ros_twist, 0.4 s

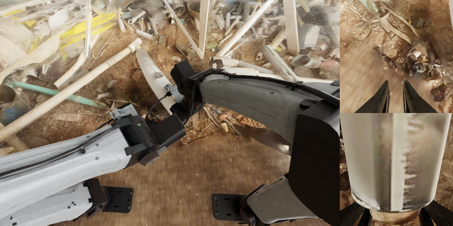R 310 -29 45, 17 14 -98, 64 -77 0, 57. L 213 136 98, 53 40 -75, 61 -79 1, 21. Camera 54 2 544, 45 4 -89, 5 -100 -1

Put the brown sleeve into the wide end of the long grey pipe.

right_twist: {linear: {x: -0.002, y: 0.000, z: 0.000}, angular: {x: 0.00, y: 0.00, z: 0.00}}
right_gripper: {position: 0.045}
left_twist: {linear: {x: 0.000, y: 0.000, z: 0.000}, angular: {x: 0.00, y: 0.00, z: 0.00}}
left_gripper: {position: 0.020}
